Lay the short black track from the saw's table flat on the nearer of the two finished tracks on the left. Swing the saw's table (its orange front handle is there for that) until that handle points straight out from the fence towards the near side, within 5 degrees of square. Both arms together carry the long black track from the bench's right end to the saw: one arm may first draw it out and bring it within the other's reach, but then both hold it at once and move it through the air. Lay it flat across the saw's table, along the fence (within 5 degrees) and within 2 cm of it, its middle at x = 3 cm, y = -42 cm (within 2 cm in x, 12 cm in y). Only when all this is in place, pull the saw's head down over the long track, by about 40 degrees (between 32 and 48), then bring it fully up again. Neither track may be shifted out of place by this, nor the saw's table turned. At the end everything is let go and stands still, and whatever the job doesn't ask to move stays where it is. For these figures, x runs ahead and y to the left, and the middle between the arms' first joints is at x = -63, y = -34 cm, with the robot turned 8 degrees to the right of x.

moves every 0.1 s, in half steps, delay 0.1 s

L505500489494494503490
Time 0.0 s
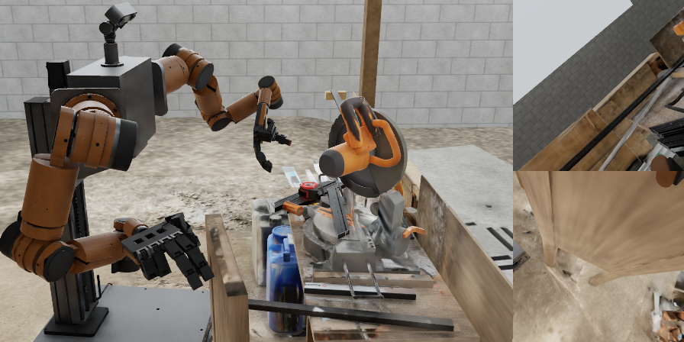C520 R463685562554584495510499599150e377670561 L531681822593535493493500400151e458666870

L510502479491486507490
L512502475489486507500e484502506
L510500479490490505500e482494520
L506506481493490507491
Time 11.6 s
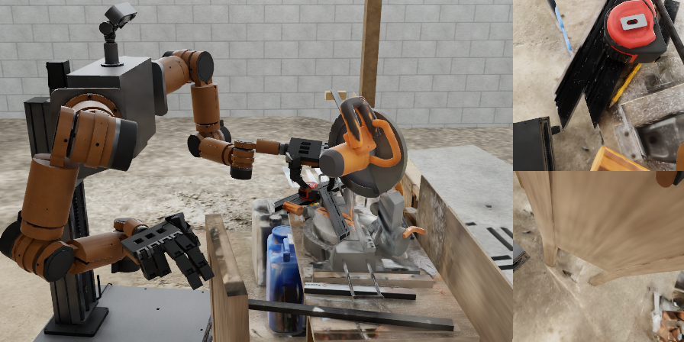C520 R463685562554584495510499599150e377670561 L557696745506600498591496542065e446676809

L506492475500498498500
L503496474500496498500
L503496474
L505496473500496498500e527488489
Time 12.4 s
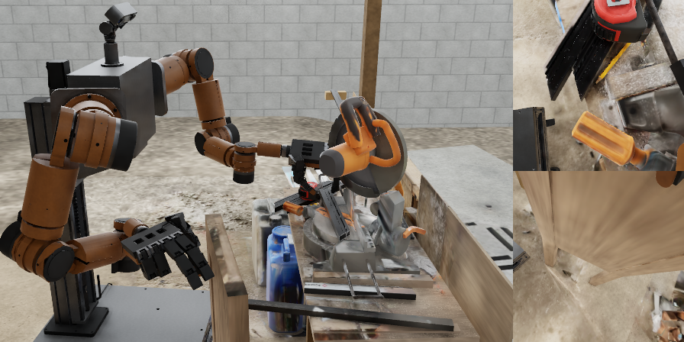C520 R463685562554584495510499599150e377670561 L559694734507600498589494545065e454672802

L502498484500498498495e520490496
L502498484502498498495e524488498
L503496486
L501498486
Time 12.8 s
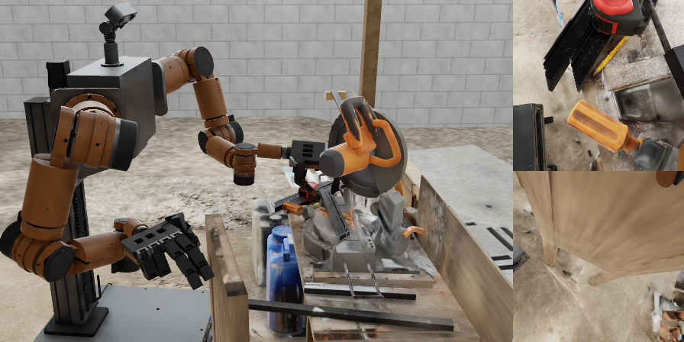C520 R463685562554584495510499599150e377670561 L559694730508600499588493547060e457669800

L501500488500498500500
L503500490
L501498490e520490500
L501498490e522490502
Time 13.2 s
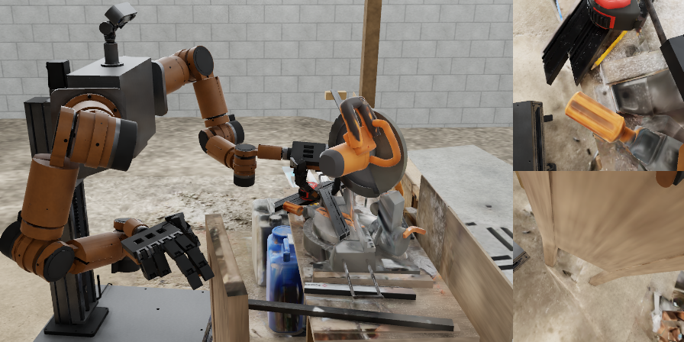C520 R463685562554584495510499599150e377670561 L560694728508600499588493547060e458668798

L503498490
L501500494
L499500494500498500500
L499500494
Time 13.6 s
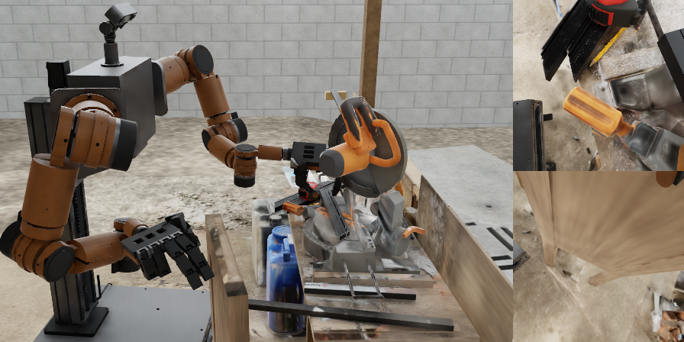C520 R463685562554584495510499599150e377670561 L560693726508600499588493548060e461666797

L501498494e516492502
L502498496e521492506
L502498496
L502500496
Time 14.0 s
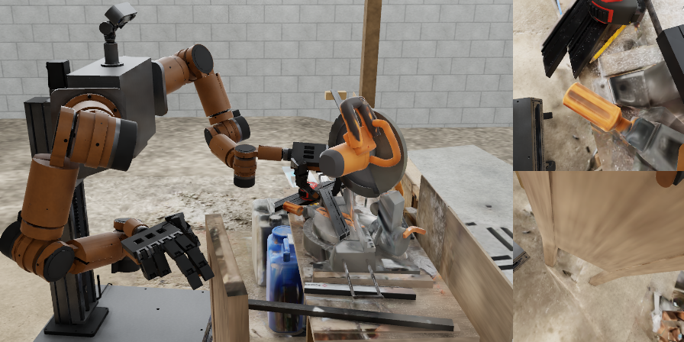C520 R463685562554584495510499599150e377670561 L560693725508600499587493548060e463665797

L502500496
L500500496
L500500496
L502500496e514492501
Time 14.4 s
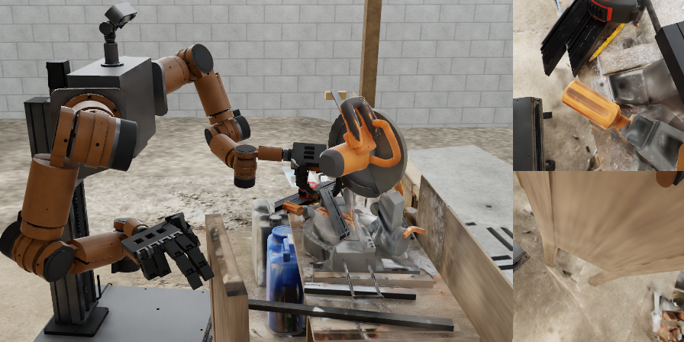C520 R463685562554584495510499599150e377670561 L560693724508600499587493548060e463664796

L502498496500498498500e516490500
L501496494
L499500494
hold
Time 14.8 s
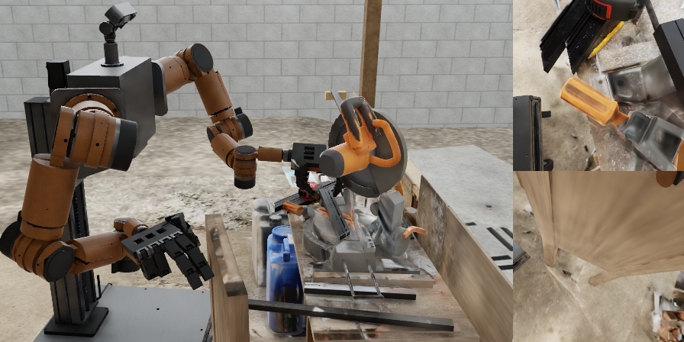C520 R463685562554584495510499599150e377670561 L560693723509600499587492549060e465663796

hold
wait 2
L505506491500504496500
L510512483497510492500
L512514483499512490500
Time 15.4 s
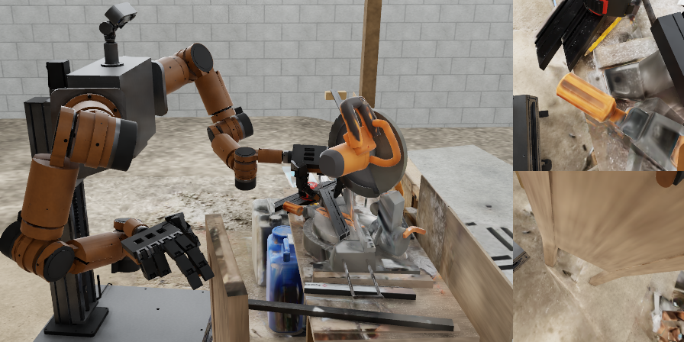C520 R463685562554584495510499599150e377670561 L561694721511599498588491547060e466663796

L513516485501510490500
L508516483501506494500
L504516481
L502514484500502498500
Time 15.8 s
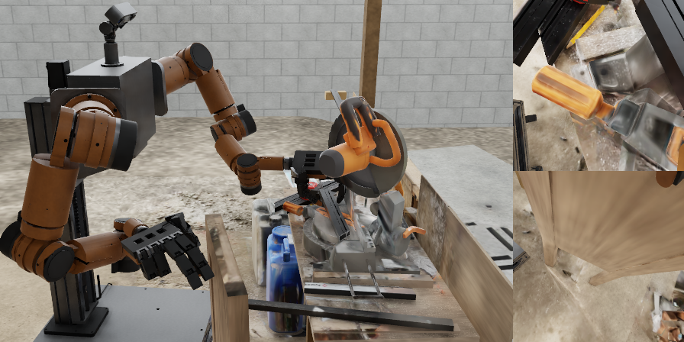C520 R463685562554584495510499599150e377670561 L563698717517599497590486541061e469661797

L502514482
L502516480
L500508484
L500504484502502500500
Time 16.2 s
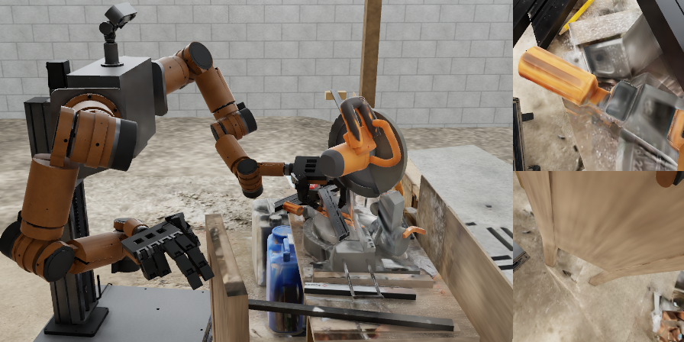C520 R463685562554584495510499599150e377670561 L563701713517598496590486540061e469658792

L498504482502504502500
L495502488503510508490
L492502497503516510490
L492502501503516510492
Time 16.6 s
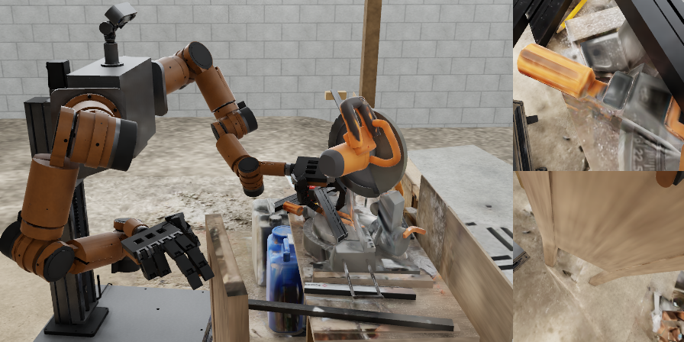C520 R463685562554584495510499599150e377670561 L563701709514599497593488534051e470658792

L492502501505516510492
L492500501503514508493
L492502501503512508495
L496502500502508504500
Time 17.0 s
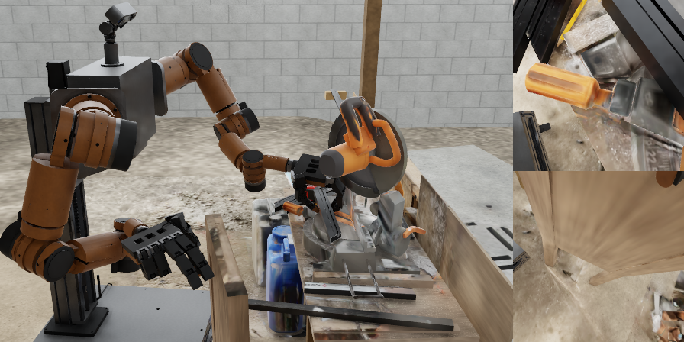C520 R463685562554584495510499599150e377670561 L561702709507600500597494523039e472661799

Le509496507
L497494510
L494486519
L493490515
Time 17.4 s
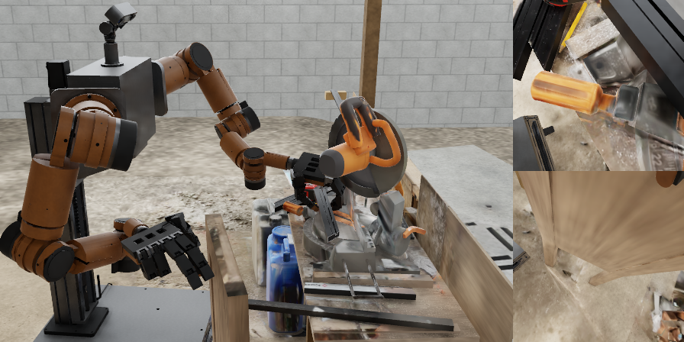C520 R463685562554584495510499599150e377670561 L560700711506600500598494520037e473661803

L491490513
L490488519500502502500
L490488521
L490488517
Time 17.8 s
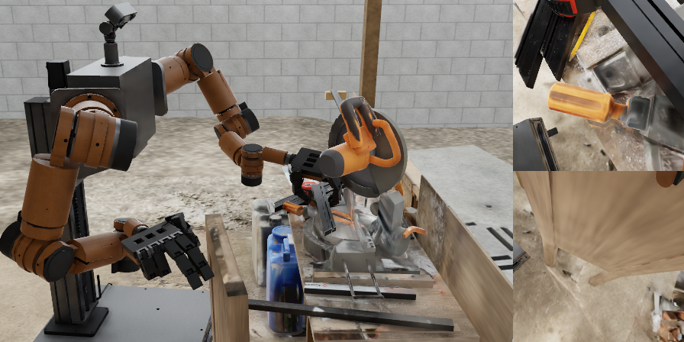C520 R463685562554584495510499599150e377670561 L558698715505600500598495519037e472664807

L487490515498506500500
L484490516500512502500
L484490520502512502500
L484490518498512500500
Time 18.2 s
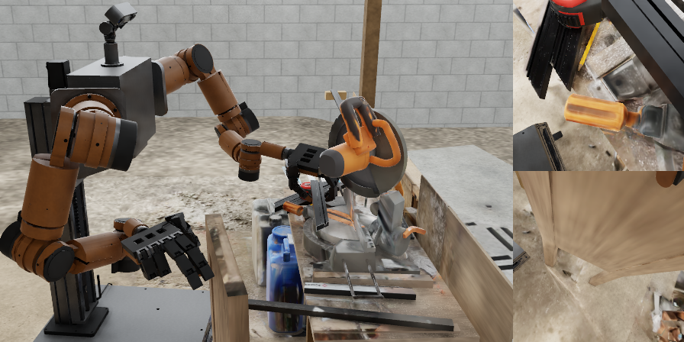C520 R463685562554584495510499599150e377670561 L555695719504600500599496514037e472666814

L484492518500510502500
L484492518502510502500
L484490516500514500500
L484492520500514502500
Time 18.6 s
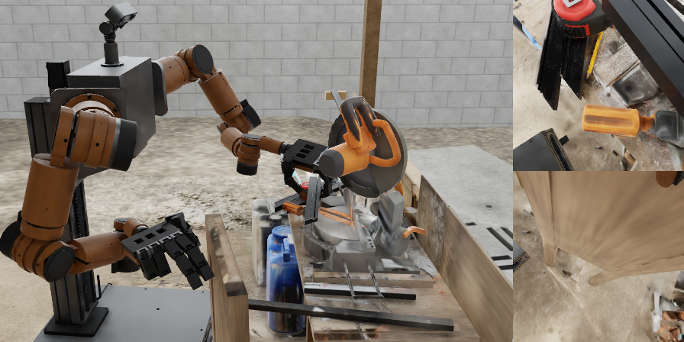C520 R463685562554584495510499599150e377670561 L551693722504600500600496504037e474666823

L482492522500512502500e506496542
L482490520500512500500e506496540
L489496513500508502500
L491498515502506502500
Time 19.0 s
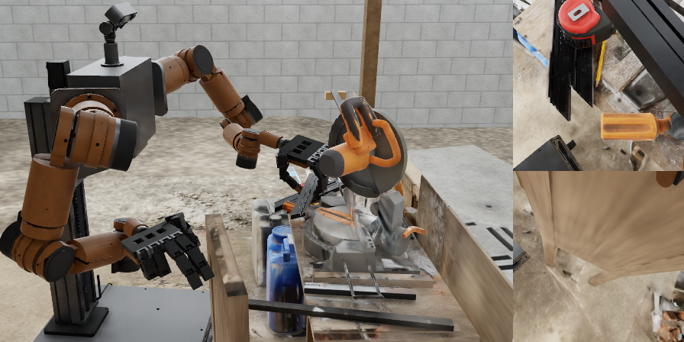C520 R463685562554584495510499599150e377670561 L548691726502600500600498495037e477664833

L488496519500508500500
L486498524500510500500
L487500525500510500500
L486498524500510500500
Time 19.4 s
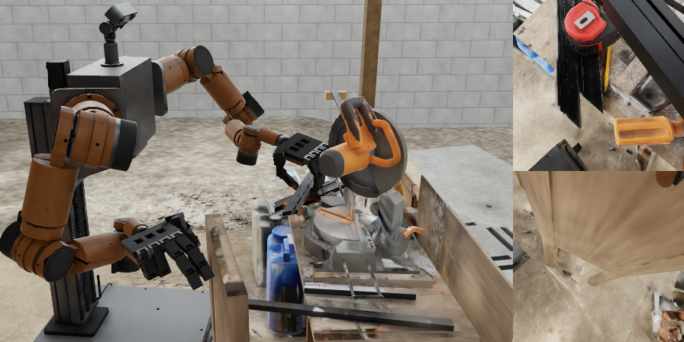C520 R463685562554584495510499599150e377670561 L545690730502600500599498488037e478662840

L490500523502508502500
L492500523500506502500
L490502525500506500500
L491504527500506500500
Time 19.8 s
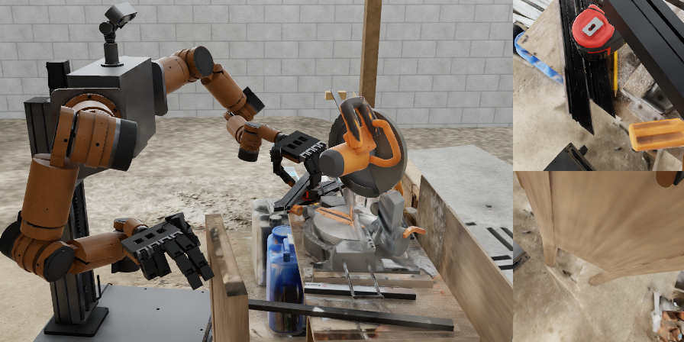C520 R463685562554584495510499599150e377670561 L542690735501600500598499482037e479659848

L490504525500506500500
L491504527500506500500
L491504527500506500500
L492504523502506500500e501484530
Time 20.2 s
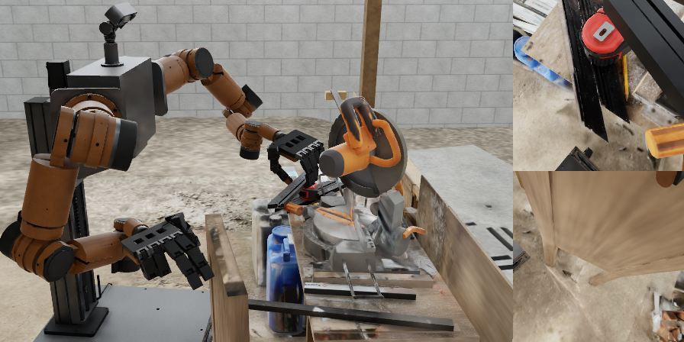C520 R463685562554584495510499599150e377670561 L540691741501600499597499477037e478657856

L492504523500506500500e499484530
L493504527500506500500
L493506529502506500500
L493506527
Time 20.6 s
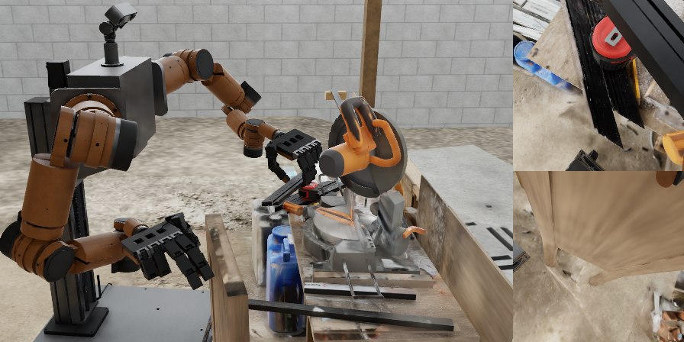C520 R463685562554584495510499599150e377670561 L538691746501600499596499472037e476655862

L493506527500504500500
L490506525500506500500
L491506527500506500500
L496504517
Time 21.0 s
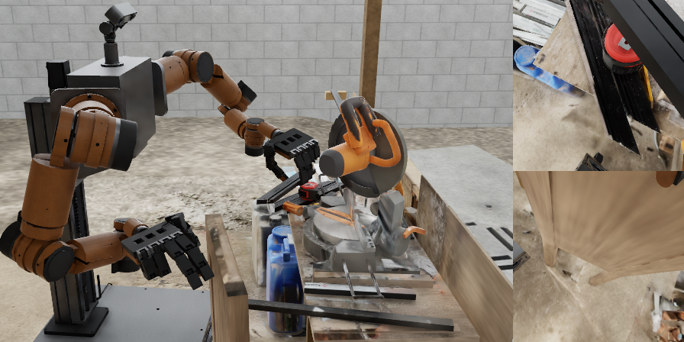C520 R463685562554584495510499599150e377670561 L536692751501600499595499468037e472655867

L496504517500502502500
L492502523500504502500
L491504527500506500500
L491506527500506500500
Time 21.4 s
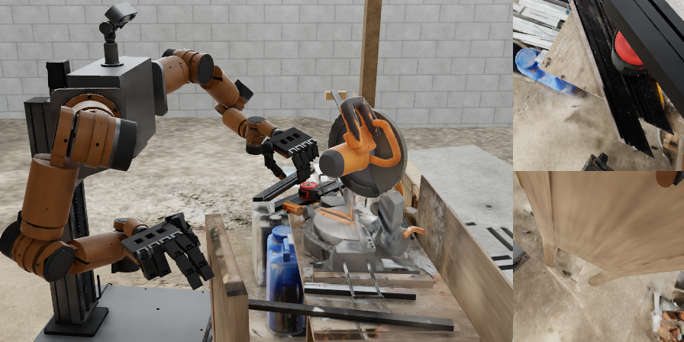C520 R463685562554584495510499599150e377670561 L535693756500600499594500465037e469656871

L491506527500504500500
L490506525498506500500
L490506525
L496504517
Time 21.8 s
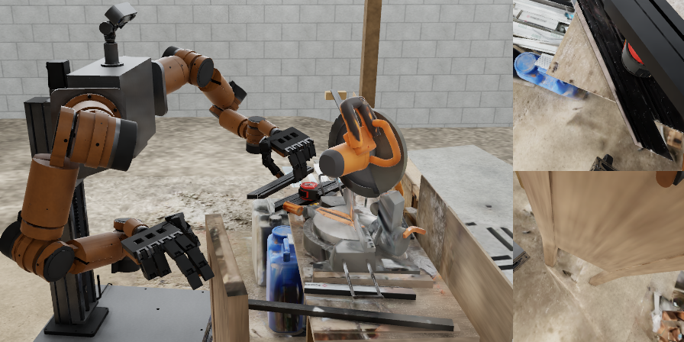C520 R463685562554584495510499599150e377670561 L532694761500600498592499461037e463658874

L495504515500504500500
L492504523500506500500
L491504527500506502500
L490504525500506502500
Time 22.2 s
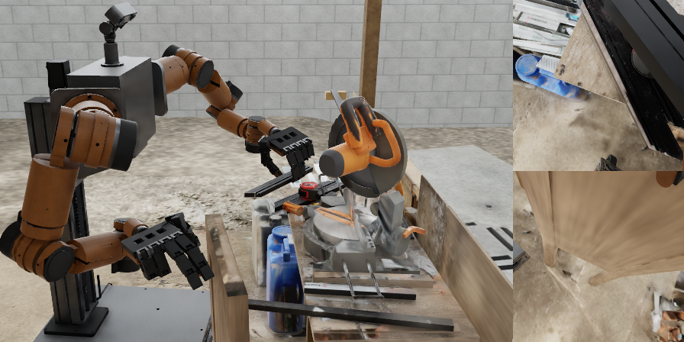C520 R463685562554584495510499599150e377670561 L531694766500600498591499458037e459658876

L493506527500504500500e472514503
L491506527500506500500e470516499
L495506527
L494510523500504500500
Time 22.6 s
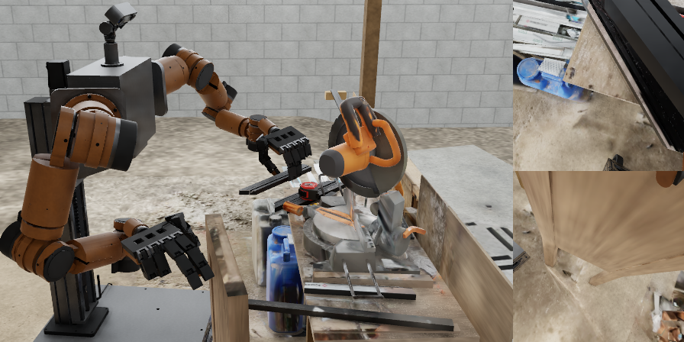C520 R463685562554584495510499599150e377670561 L529695771500600498589500454037e454660877

L494516519
L496516517500502500500
L493514515
L495512515500502500500
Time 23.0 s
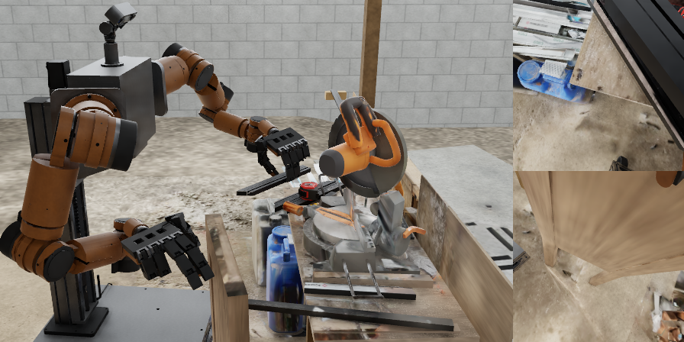C520 R463685562554584495510499599150e377670561 L528698775500600498587499451037e451661877

L497510512
L499506506498502500500e489512491
L498508502e488516485
L502512500
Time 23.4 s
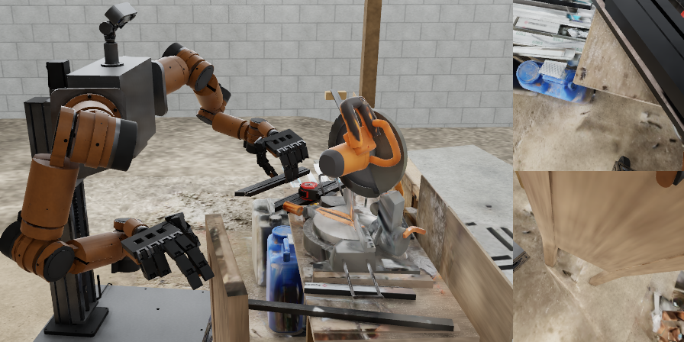C520 R463685562554584495510499599150e377670561 L527700777500600498586499450037e449663876

L502512500
L500510500
L500510500502498498500
L500508500
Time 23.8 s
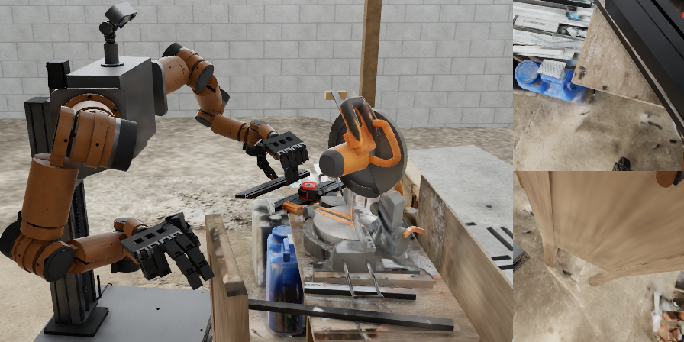C520 R463685562554584495510499599150e377670561 L527703777501600498587498450037e447664875

L500508498
L500508500
L500506500
L500506500e493512487
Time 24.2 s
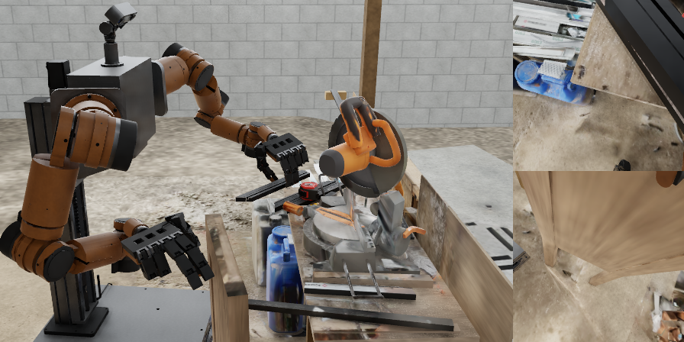C520 R463685562554584495510499599150e377670561 L527705777501600498587498451037e446665873

L500504500e493512487
L502504500
L502504500
L500504500
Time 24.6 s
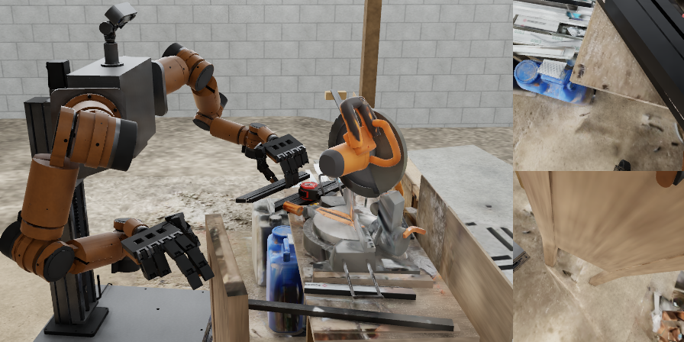C520 R463685562554584495510499599150e377670561 L527706777501600498587498451037e445667872

L500504500
L500504500
L500504500
L500506500
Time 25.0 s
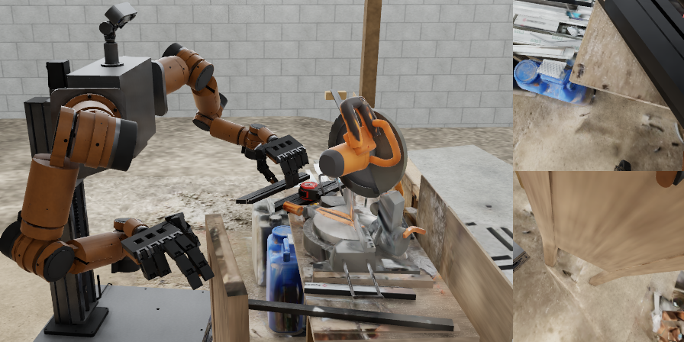C520 R463685562554584495510499599150e377670561 L527707777501600498587498451037e445667871

L500506498e493508489
L500504498e493508489
hold
hold
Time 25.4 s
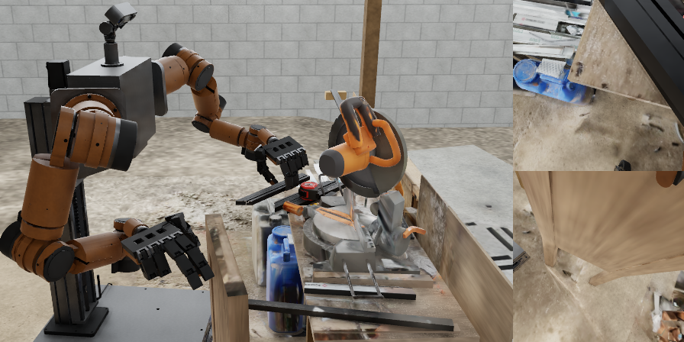C520 R463685562554584495510499599150e377670561 L527708777501600498587498451037e444669869

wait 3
L506512497
L509522493500502498500
L509522489
L509522489
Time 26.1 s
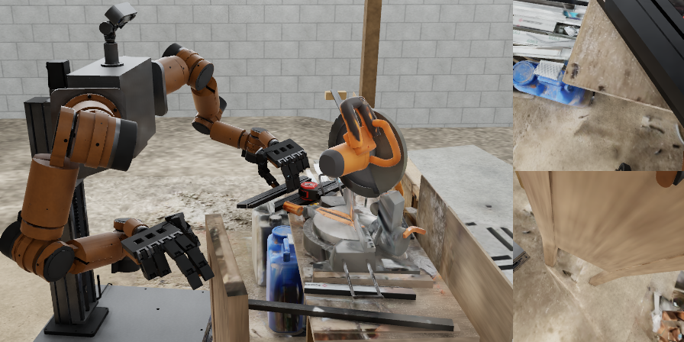C520 R463685562554584495510499599150e377670561 L529711776502600498587497450037e445670867

L509522491
L507518493500502500500
L503518494
L504518496
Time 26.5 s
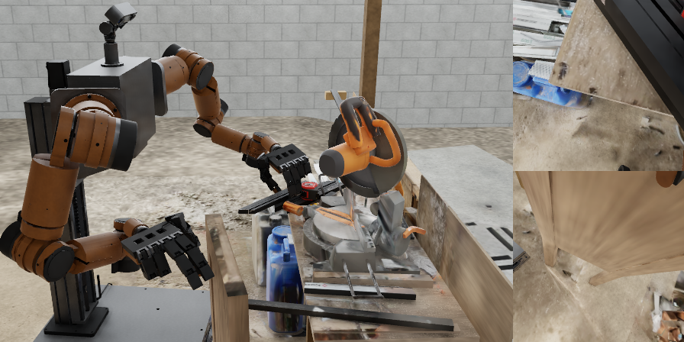C520 R463685562554584495510499599150e377670561 L530716774502600499586497449037e446671863

L502510498498500502510
L502504498498500500510
L502502500500500500513
L500500500500500500510
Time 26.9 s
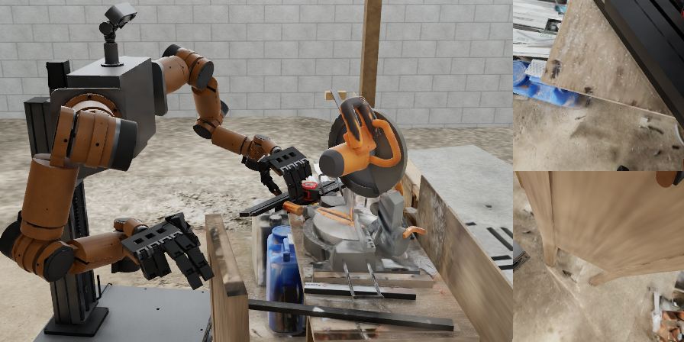C520 R463685562554584495510499599150e377670561 L531717774502600498586497449050e446672861

hold
hold
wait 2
L491500491
L482500484
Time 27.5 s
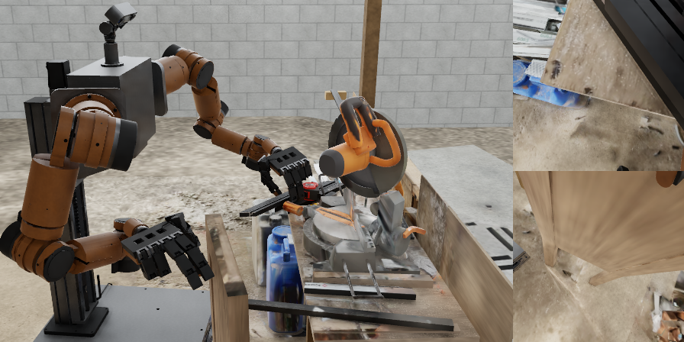C520 R463685562554584495510499599150e377670561 L531717773502600498586497449058e446672861

L480500480
L482500480
L482500480
L482500480
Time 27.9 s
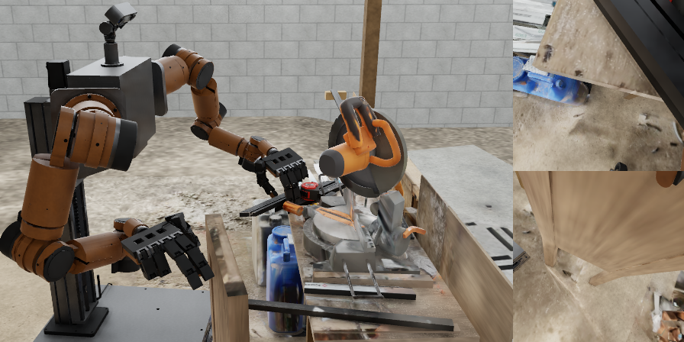C520 R463685562554584495510499599150e377670561 L527717769502600498586497449058e444673860

L489500489
L489498489
L484498482
L482500480
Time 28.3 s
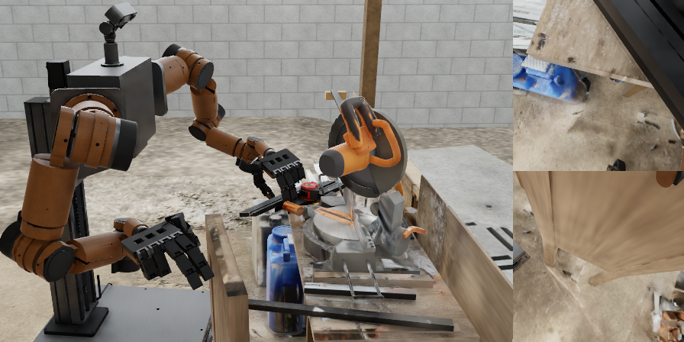C520 R463685562554584495510499599150e377670561 L523717766502600498586497449058e441674859

L480500480
L480500480
L482500480
L484500484
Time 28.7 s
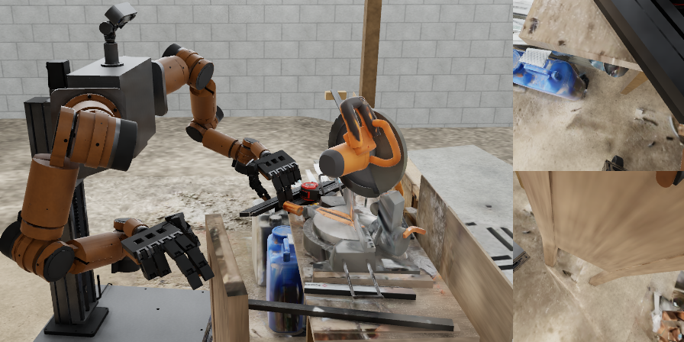C520 R463685562554584495510499599150e377670561 L519717761502600498586497449058e439675857

L484500484
L482500482
L482500480
L482500480
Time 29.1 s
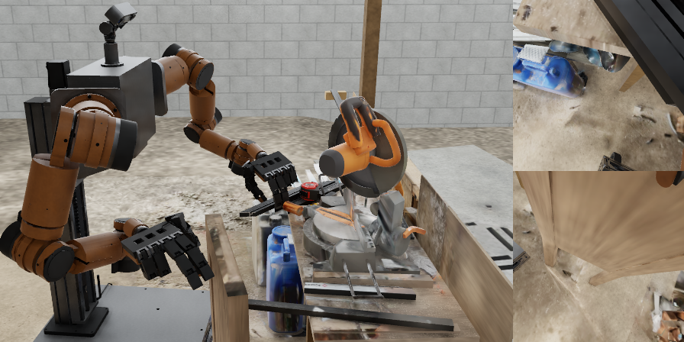C520 R463685562554584495510499599150e377670561 L516717757502600498586497449058e436675856

L482498480500502500500
L482498480
L484500484e486506483
L484500484e484506482
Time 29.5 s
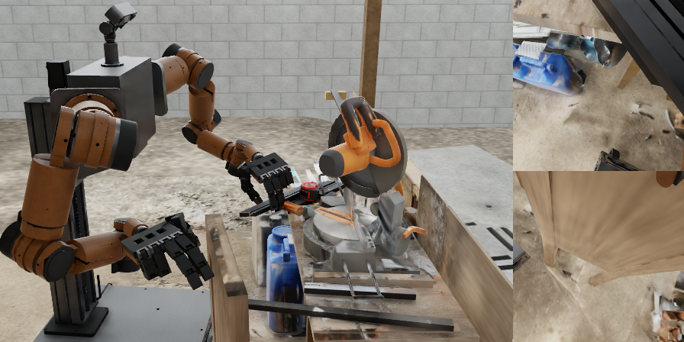C520 R463685562554584495510499599150e377670561 L512717753502600498586497448058e435676854

L484498482
L482500480
L484500484
L493500493500500500489
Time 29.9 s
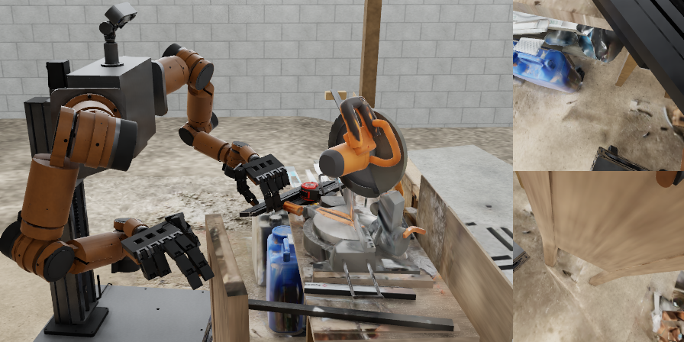C520 R463685562554584495510499599150e377670561 L508717749502600498586497448058e432677851

L498500498500500500489
hold
hold
hold
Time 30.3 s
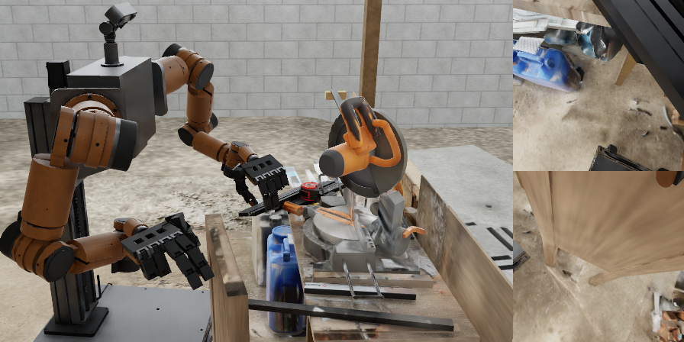C520 R463685562554584495510499599150e377670561 L507717749502600498586497448047e431677851

hold
L500500500500500500491
L500500500500500500491
hold
hold
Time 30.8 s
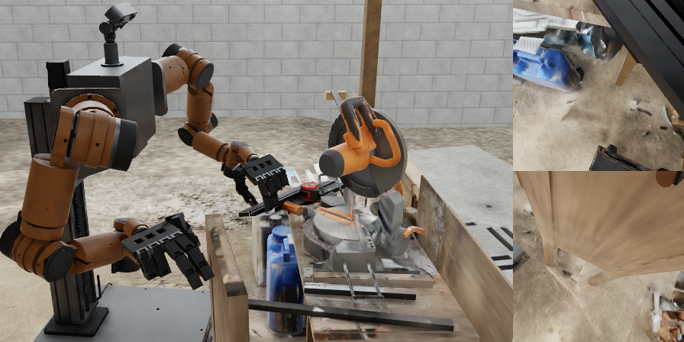C520 R463685562554584495510499599150e377670561 L507717749502600498586497448037e431677851

hold
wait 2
L509500509
L516500518
L518500520
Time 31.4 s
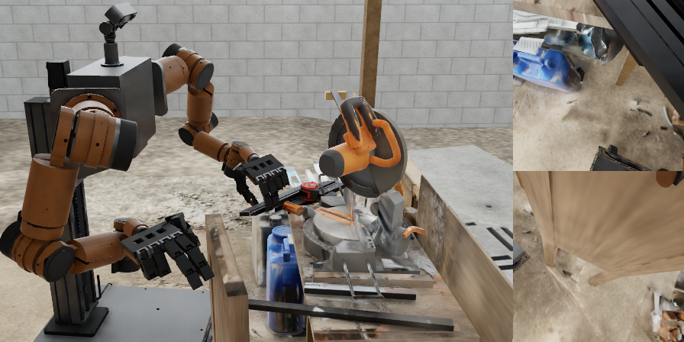C520 R463685562554584495510499599150e377670561 L509717751502600498586497448038e432677852

L520500520
L520500520
L513500513
L513500513
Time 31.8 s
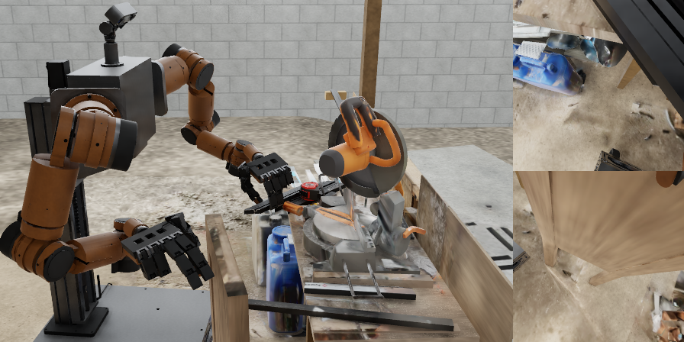C520 R463685562554584495510499599150e377670561 L512717754502600498586497448038e434676854

L516500518
L518500520
L520500520
L520500520
